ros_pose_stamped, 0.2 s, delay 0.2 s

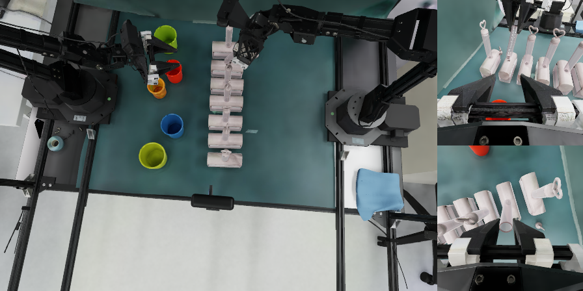R 130 -41 166, 12 36 -92, 96 -29 1, 20. L 93 148 168, 27 -92 -28, -96 -28 0, 42. Camera -315 -9 901, 20 1 -98, 8 -100 1
right_pose: {position: {x: 0.1302, y: -0.0413, z: 0.1658}, orientation: {x: -0.788, y: -0.584, z: -0.158, w: 0.113}}
right_gripper: {position: 0.0195}
left_pose: {position: {x: 0.0933, y: 0.1485, z: 0.1677}, orientation: {x: 0.639, y: -0.480, z: 0.480, w: 0.362}}
left_gripper: {position: 0.0420}

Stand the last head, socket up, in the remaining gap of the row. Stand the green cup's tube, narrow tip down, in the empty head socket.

right_pose: {position: {x: 0.1338, y: -0.0459, z: 0.1601}, orientation: {x: -0.794, y: -0.579, z: -0.153, w: 0.107}}
right_gripper: {position: 0.0002}
left_pose: {position: {x: 0.0934, y: 0.1484, z: 0.1679}, orientation: {x: 0.640, y: -0.479, z: 0.480, w: 0.361}}
left_gripper: {position: 0.0423}
